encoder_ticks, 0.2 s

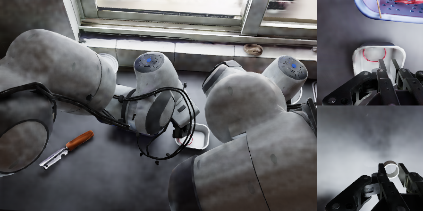R joints -104 -29 116 -143 61 142 -35, 447 -239 43, 1 12 -99, 9 99 12, 26. L joints -15 27 -23 -129 -17 163 75, 442 -83 42, -1 -31 -95, 100 -9 1, 14. Camera 3 -32 966, 48 4 -87, 8 -100 0
863,1715,3363,423,2747,3667,1646,26,1880,2353,1781,582,1853,3906,2901,14

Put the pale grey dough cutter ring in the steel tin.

853,1802,3324,405,2744,3634,1606,0,1917,2272,1767,558,1838,3836,2890,14
